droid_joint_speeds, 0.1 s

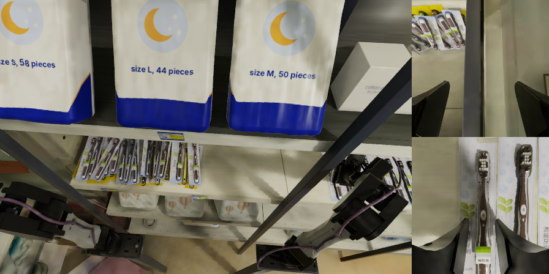R joints -46 104 55 -5 -31 -34, 333 -549 23, 72 -1 -69, -2 -100 -1, 35. L joints 91 93 88 -86 29 -89, 108 590 213, 49 0 -87, 0 100 0, 87. Camera -110 -17 912, 55 3 -84, 7 -100 2

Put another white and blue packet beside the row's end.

[-0.12, -0.33, 0.13, -0.50, -0.12, -0.17, 0.59, 0.00, 0.00, 0.00, 0.00, 0.00, 0.00, 0.00]
